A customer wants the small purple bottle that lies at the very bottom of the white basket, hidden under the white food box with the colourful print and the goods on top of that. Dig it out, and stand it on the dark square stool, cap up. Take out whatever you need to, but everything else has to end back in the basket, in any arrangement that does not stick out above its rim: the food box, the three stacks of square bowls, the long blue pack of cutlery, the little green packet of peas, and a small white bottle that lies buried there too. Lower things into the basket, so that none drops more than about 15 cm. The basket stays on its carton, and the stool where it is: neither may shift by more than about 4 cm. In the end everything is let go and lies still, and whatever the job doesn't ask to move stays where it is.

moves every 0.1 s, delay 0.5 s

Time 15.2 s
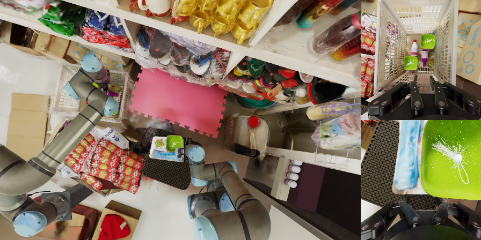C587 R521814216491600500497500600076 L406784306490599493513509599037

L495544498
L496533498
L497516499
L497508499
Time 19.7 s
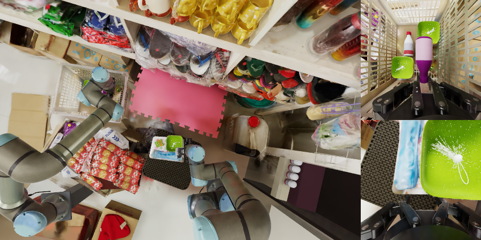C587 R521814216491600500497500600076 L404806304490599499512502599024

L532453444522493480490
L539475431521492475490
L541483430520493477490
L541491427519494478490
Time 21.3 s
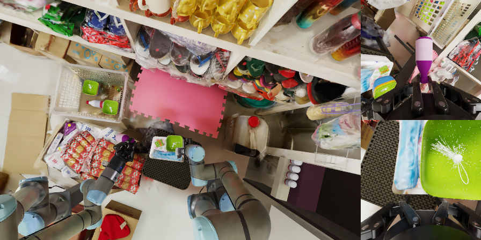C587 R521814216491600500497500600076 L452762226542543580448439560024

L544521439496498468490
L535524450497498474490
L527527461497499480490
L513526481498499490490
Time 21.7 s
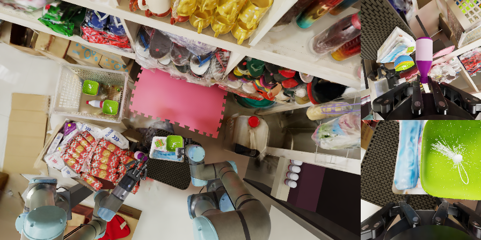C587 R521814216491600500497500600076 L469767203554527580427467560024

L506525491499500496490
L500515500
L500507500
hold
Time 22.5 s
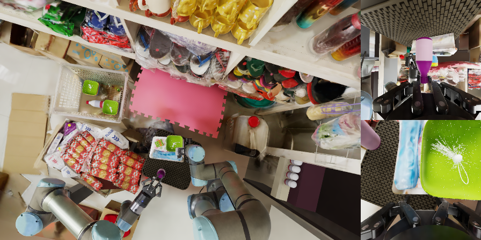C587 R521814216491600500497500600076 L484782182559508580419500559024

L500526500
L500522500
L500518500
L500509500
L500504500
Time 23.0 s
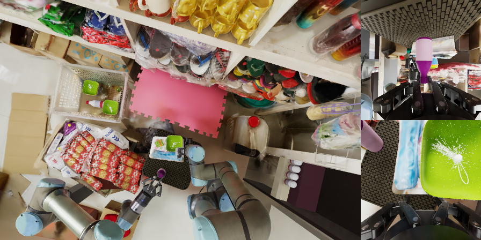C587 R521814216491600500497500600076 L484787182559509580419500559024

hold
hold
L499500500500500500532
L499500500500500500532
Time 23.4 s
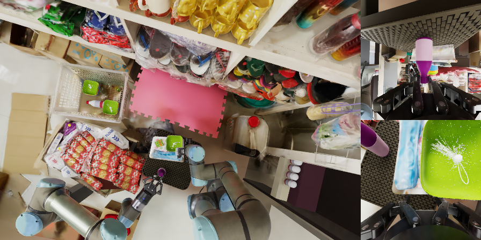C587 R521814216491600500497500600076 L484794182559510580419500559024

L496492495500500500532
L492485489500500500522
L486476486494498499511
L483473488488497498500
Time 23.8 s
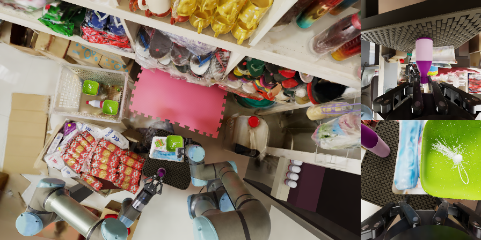C587 R521814216491600500497500600076 L484794182559510580419500559024

L482471493480495496500
L487481497483496496500
L485481501477494495500
L483482504472493494500
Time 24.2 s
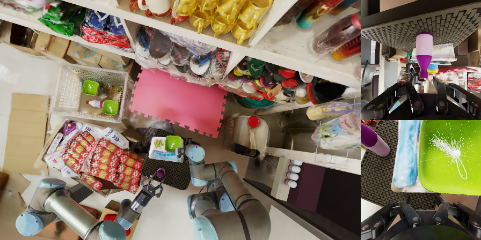C587 R521814216491600500497500600076 L482790179559511580419500559056

L478476507465491492500
L481484513467488493500
L482488518468486494500
L485495523471480496505
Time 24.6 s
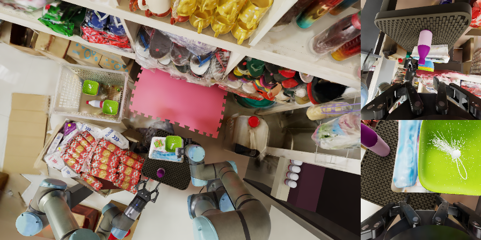C587 R521814216491600500497500600076 L476782177555526579416517552057

L488499524474476497505
L490504528476472499506
L490507531476472499500
L491509534475473498500
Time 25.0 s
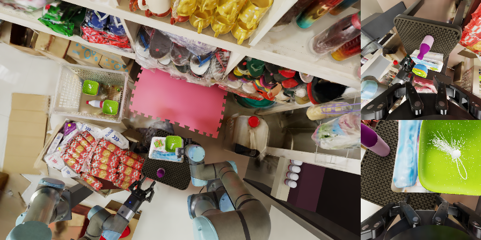C587 R521814216491600500497500600076 L469775181548554569414543526057

L492509535475473498500
L492510535475473498500
L492511534475473499500
L492512532476473499500
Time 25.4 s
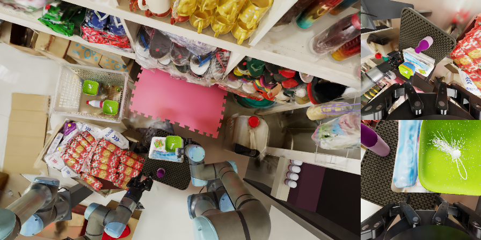C587 R521814216491600500497500600076 L464776190528574561414547482063

L494511530476472500500
L496512529479471502508
L498513529481469504508
L499513525485471505511
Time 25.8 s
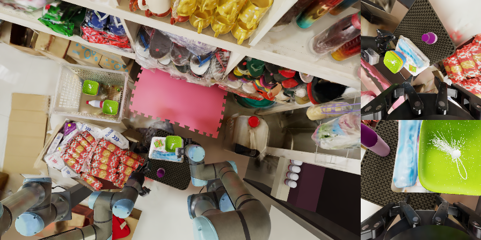C587 R521814216491600500497500600076 L461780203513590541428537441063

L500511521487474505500
L500508514490481504506
L500506510493486503500
L499504504496493501500
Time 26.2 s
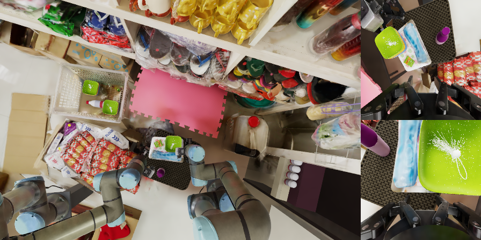C587 R521814216491600500497500600076 L460784214501599517456516412071

L500502502
hold
hold
hold
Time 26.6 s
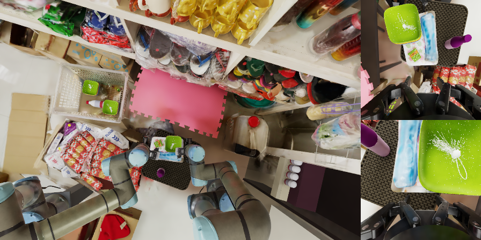C587 R521814216491600500497500600076 L460787220493600502481501402077

R496502499500500503500 L499511500500500499500
R492504497500499505500 L499522500500500497500
R493503497500499504500 L498540499499500495500
R497501498 L499550498498500493500
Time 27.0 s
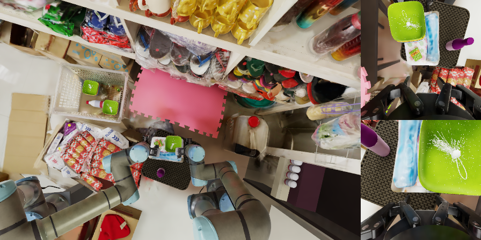C587 R521814216491600500497500600076 L460787220493600501484500401077

L501551498499500495500
L503545498499500496500
L505535499
L505529498
R496500500500500503500 L507516499500500498500
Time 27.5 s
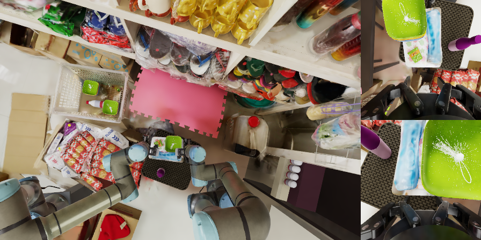C587 R519814215487599500496500600076 L460799220499600500484500401077

R492500501500500506500 L510507499499500494500
R491500501500500506500 L510500498499500493500
R493500501 L507501499499500494500
R496500500 L504500499500501497500
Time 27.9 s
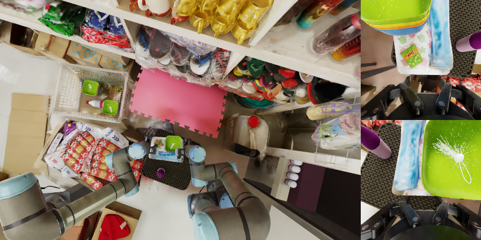C587 R519814215487599500496500600076 L461813219502600499484500401077

R496500501 L504499499
R500500500500500500500 L500500500500500500500
R500500500 L500500500
R507499500 L497499501
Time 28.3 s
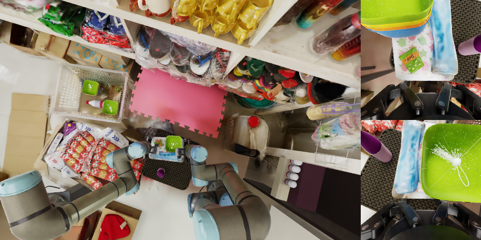C587 R517814215482598499496500600076 L464815219509600498485500401077

R506500499 L497499501
R504500499 L496499500
hold
hold
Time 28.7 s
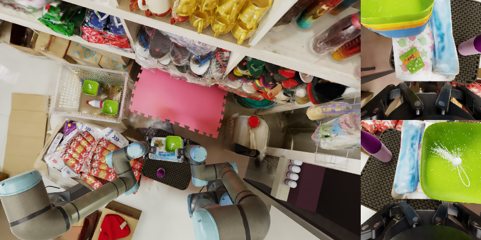C587 R517815215482598499496500600076 L464815219510600498484500401077

hold
hold
R498500501
R496500501500500501500 L500498500500501500500
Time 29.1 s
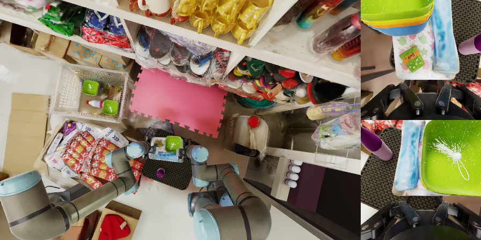C587 R519814215482598499496500600076 L463815219510600498485500401077

R495500502 L501499500
R497500502 L502499500500501499500
R498500501 L503500500
R498500501 L502501500500500498500
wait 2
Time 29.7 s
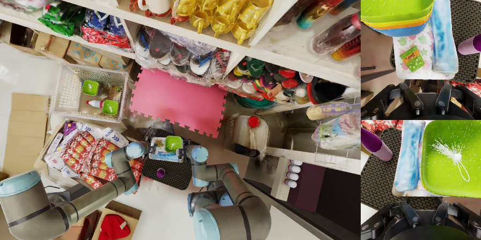C587 R518815215481598499496500600076 L463815219510600498484500401077

hold
hold
hold
hold
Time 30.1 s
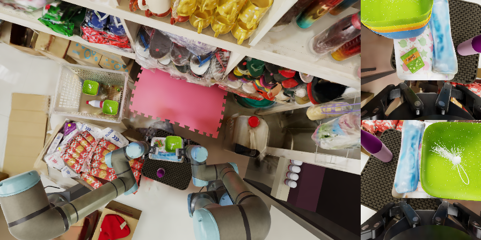C587 R517815215481598499496500600076 L464814219512599499484501401077

hold
hold
L500500500500500501500
R499500500 L501500500500500502500
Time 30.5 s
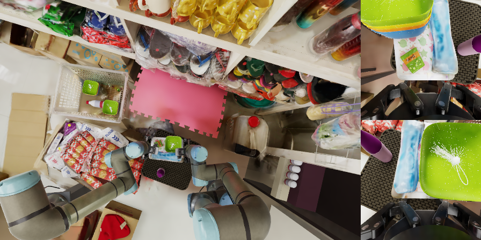C587 R517815215481598499496500600076 L464815219512599498484500401077

R498500500 L502499500
R498500500 L503500499
R498499500 L503500499500500499500
R498499501 L504499499
R498499501 L504498499
R498500501 L504498499
R498499500 L504498499
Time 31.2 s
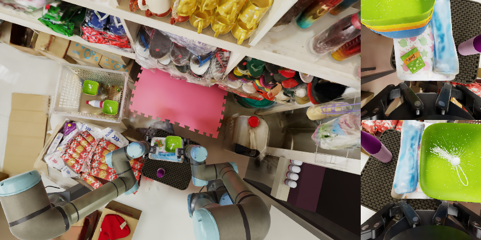C587 R517815215482598499496500600076 L464815220510600498484500401077

R498499500 L504498499
R498499500 L504498499
R498500500 L504498499
R498500500 L504498499
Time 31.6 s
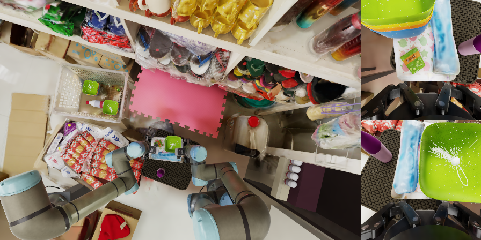C587 R517815215482598499496500600076 L464815220510599498484500401077

R498499500 L504498499
R498499500 L504498499
R498499500 L504498499
R498499500 L504498499
R498499500 L504498499
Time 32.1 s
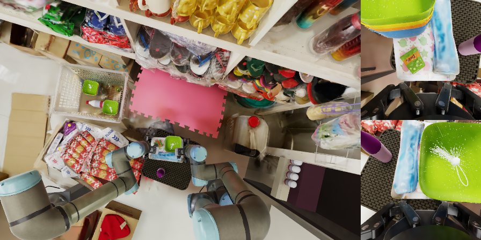C587 R517815215482598499496500600076 L464815220510599498484500401077

R498499500 L504498499
R498490500 L504488499
R498481500 L504479499
R498463501 L503460499
R498452501 L504449500
R498441502 L503438500
R498438502 L503436500
R493437505 L498434503
R488438507 L493435506
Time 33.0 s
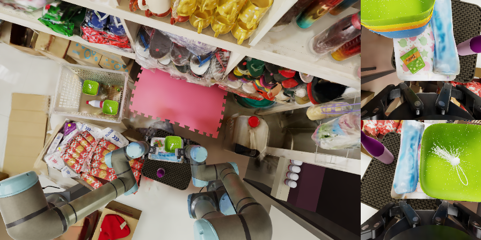C587 R517809215482598499496501600076 L463810219510599498484500401077

R473446515 L478443515
R462453521 L467450521
R448470529 L453466529
R443481532 L448478531
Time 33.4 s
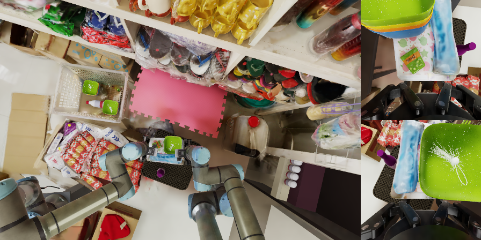C587 R516787216482598499496500600076 L463788220510600498484500401077

R438493535 L443490534
R438496536 L442494535
R438499537 L442497536
R438499538 L443497536
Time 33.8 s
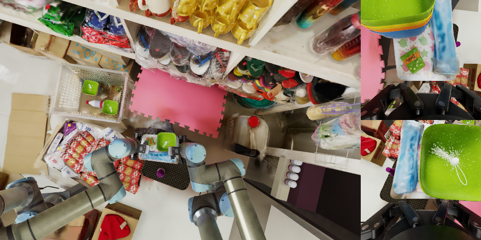C587 R504769223482598499496500600076 L451770227510599498484500401077

R439499539 L444497538
R440499540 L444497539
R441499541 L446497540
R442500541 L446498541
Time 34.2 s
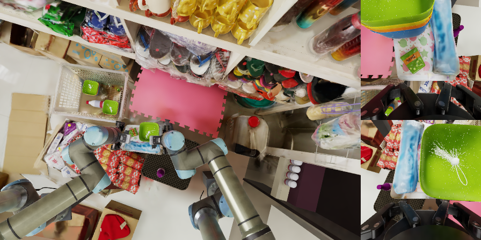C587 R482768235482598499496500600076 L429768239510599498484500401077

R443500542 L447499542
R443500543 L447499543
R444499544 L448499544
R445499545 L449499545
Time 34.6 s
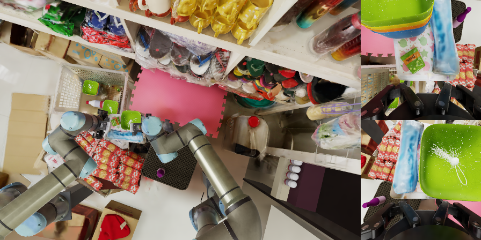C587 R460768249482598499496500600076 L407768253510599499484500401077

R446500545 L450499546500501499500
R446500546 L450499547
R446507545 L450506546
R447513544 L451512545
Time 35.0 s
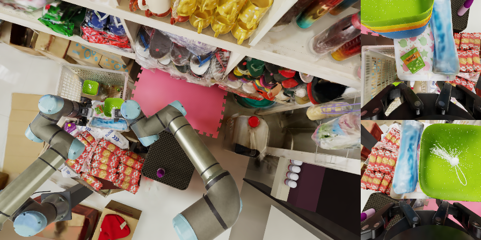C587 R439768265482598499496500600076 L386768269510599499484500401077

R455530537500501500500 L459528537
R463540531 L467539531
R476553519 L480553520
R483557513 L488557514
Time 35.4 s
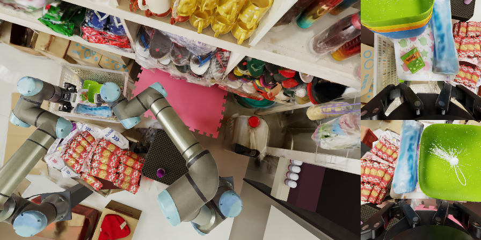C587 R419768282482598499496500600076 L366769286511599499484500401077

R492561504 L497561505
R495562500 L501561501
R498559498 L503559499
R498557498 L503557499
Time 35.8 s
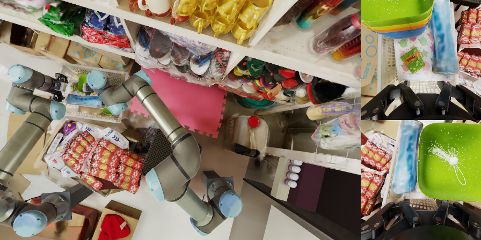C587 R405782294482598499497500600076 L352782298511599499484500401077

R498546499 L504545500
R498535499 L504534500
R498523499 L504522500
R498517499 L504517500
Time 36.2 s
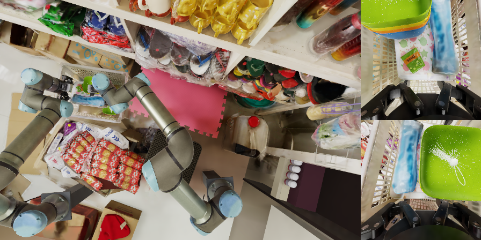C587 R403804295482598499497500600076 L351805299511599499484500401077

R498509499 L504509500
R498504499 L504503500
R501500498 L501499500500501502500
R504500498500500499500 L497499500501501504500
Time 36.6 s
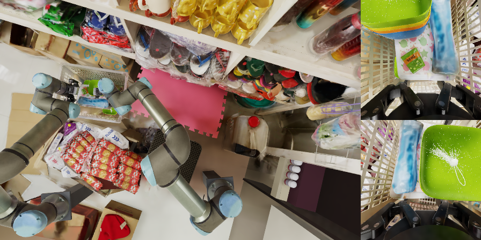C587 R403819295482598499497500600076 L351819299511599498484500401077

R510499498500500495500 L491499501501501509500
R515499499500500490500 L486498502502500511500
R510498499500500492500 L491498502502500508500
R504499500500500496500 L497498501501500503500
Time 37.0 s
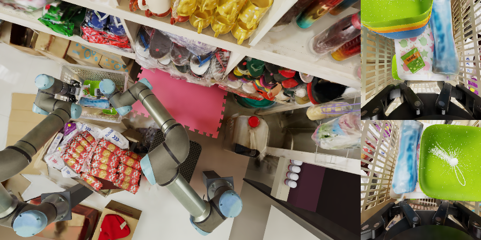C587 R403821295482598499497500600076 L351821299511599498484500401077

L501498501
L502498501
L501498501
hold
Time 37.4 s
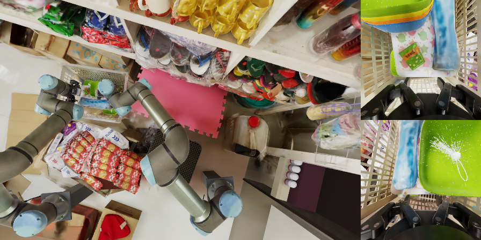C587 R407821294491600500497500600076 L347822299499600500483500401077

hold
hold
hold
hold
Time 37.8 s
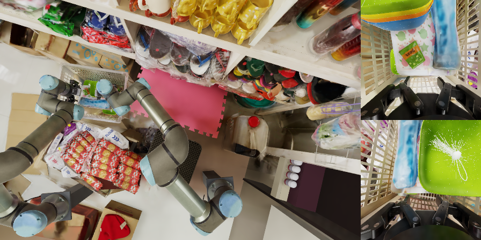C587 R407821294491600499497500600076 L347821300499600500483500402077

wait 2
R501491500 L499492500501500501500
R502483500500500498500 L498483500501500502500
R503465500 L497467500501500503500
R502455500500500498500 L497458499
R501438500 L498442500
R500431501 L499434500
R504425498 L494428499
R508426496 L489429497
R522434487 L473437491
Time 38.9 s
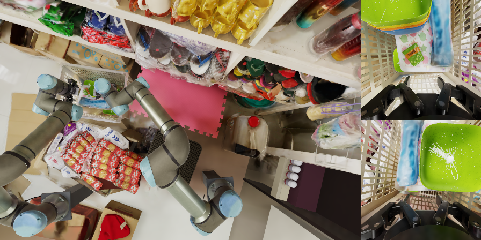C587 R408811294493600499497501600076 L346811300496600501482500402077

R534443480 L462445487
R540457476 L456460484
R537467478 L458471484
R528480483 L468483488
